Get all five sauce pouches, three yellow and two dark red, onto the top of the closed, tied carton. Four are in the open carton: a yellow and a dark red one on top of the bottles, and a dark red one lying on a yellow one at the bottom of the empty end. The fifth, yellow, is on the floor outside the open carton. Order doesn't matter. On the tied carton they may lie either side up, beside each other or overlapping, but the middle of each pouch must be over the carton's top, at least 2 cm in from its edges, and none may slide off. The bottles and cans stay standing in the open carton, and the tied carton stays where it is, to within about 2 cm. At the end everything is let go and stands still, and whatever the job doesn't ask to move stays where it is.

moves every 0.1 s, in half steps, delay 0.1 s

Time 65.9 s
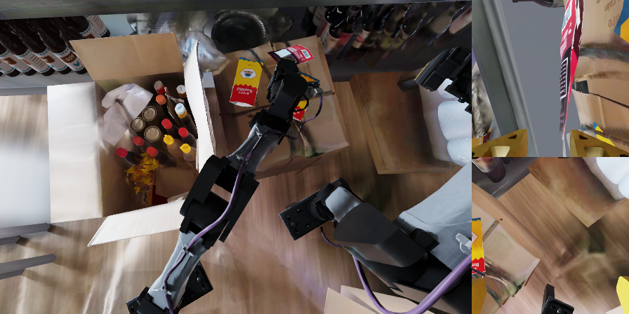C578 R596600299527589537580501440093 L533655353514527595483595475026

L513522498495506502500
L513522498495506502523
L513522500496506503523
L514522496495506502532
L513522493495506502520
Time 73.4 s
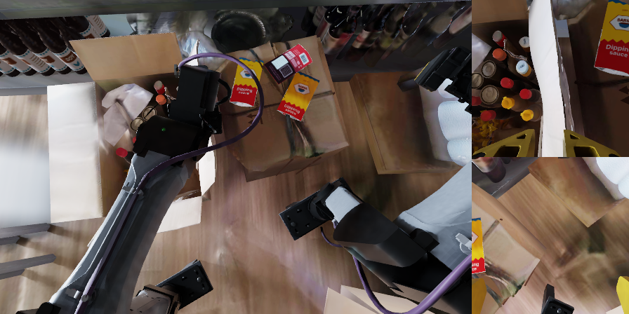C578 R596600299527589537580501440093 L475631306490581557599506509016

L428546440473432470500
L431550442472432471500
L433550443474430472500
L437552443473430474500
L439552444475430475500
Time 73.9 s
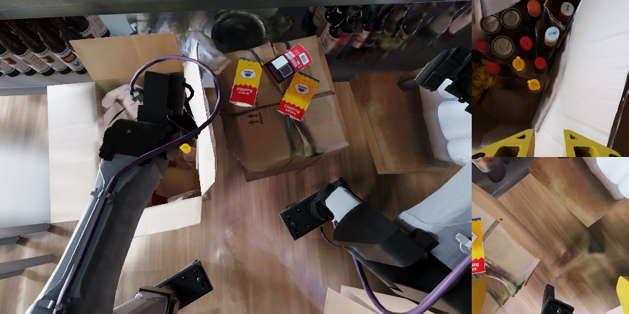C578 R596600299527589537580501440093 L462636298487589543587490549016

L441552445475430475500
L444554444474428477500
L444556444472428476500
L446558444470428475500
L447566442468428476500
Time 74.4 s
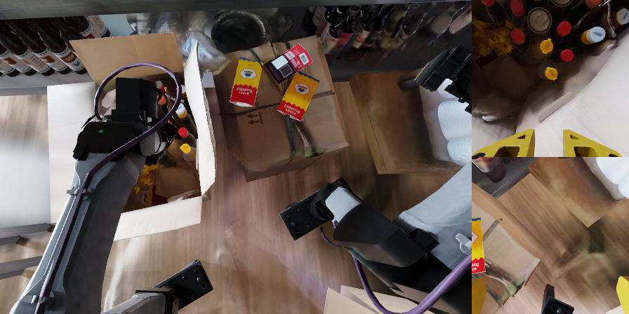C578 R596600299527589537580501440093 L451640291487594530556482581016

L450574441466430475500
L451586439464430474500
L452598438462430473500
L453616436462432473500
L453630436462434473500
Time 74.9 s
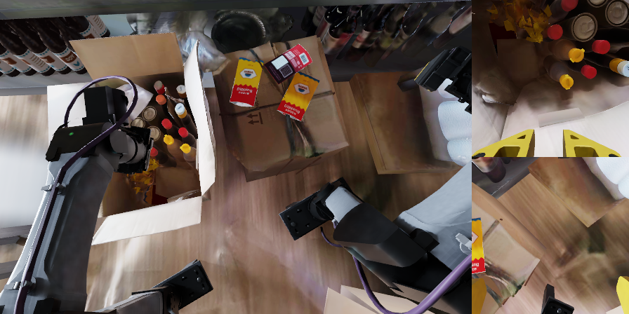C578 R596600299527589537580501440093 L440648285492598518513483598016

L467638448469454481500
L479638464477472488500
L491616479485488494500
L491596488490494497500
L490568493492496498500
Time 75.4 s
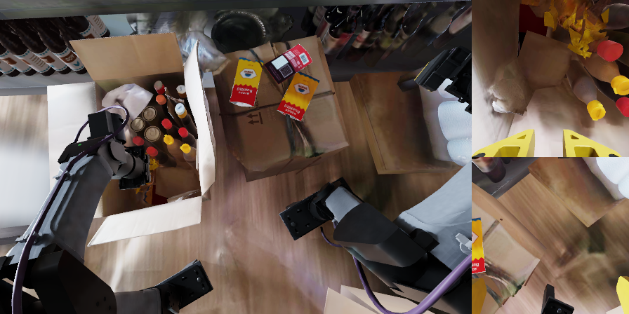C578 R596600299527589537580501440093 L436667277499600505489494599016

L490550490489496499500
L493540487488496498500
L496538482485498499500
L495538479483498498500
L496538478483498498500
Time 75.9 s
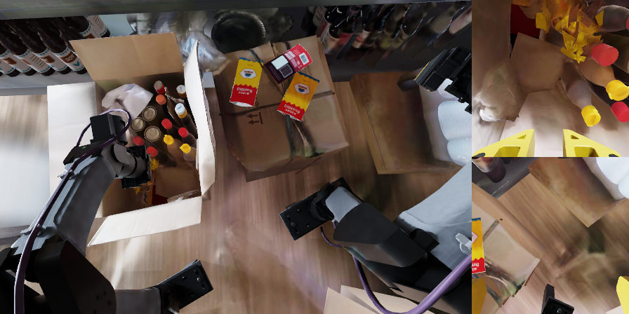C578 R596600299527589537580501440093 L435670279498600509489491599016

L496538478483498498500
L497538476483498498500
L497538476483498498500
L497538476483498498500
L497538476483498498500
L498538474481498497500
L497534476483498498500
L498528478486498497500
L498526478488498498500
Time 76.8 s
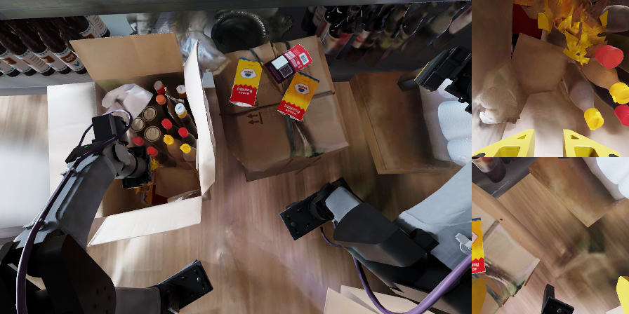C578 R596600299527589537580501440093 L435671279499600507488493599016

L498526478488498498500
L500526479488498498500
L499524481488498498500
L499524481488498498500
L499524481488498498500
L499524481488498498500
L499524481488498498500
L498520483489498499500
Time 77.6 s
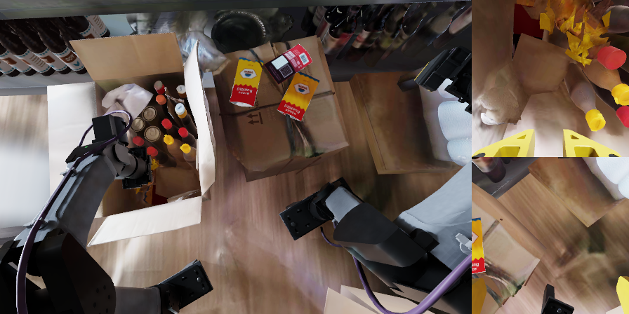C578 R596600299527589537580501440093 L434672278499600506488494599016

L499514486491500500500
L501506489494500499500
L500504491
L500504491
L507522490
L512540491
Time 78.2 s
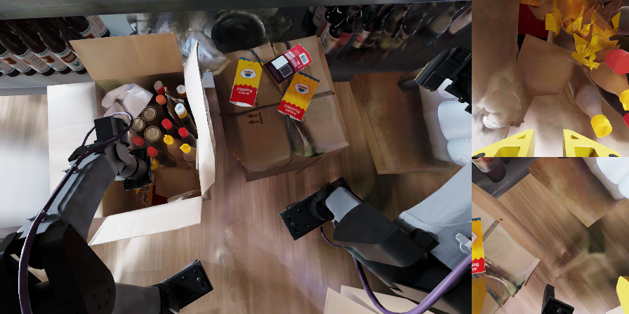C578 R596600299527589537580501440093 L434674277500600504487496599016

L520566493
L527582496
L524570506
L527570513504502505500
L526570519507502504500
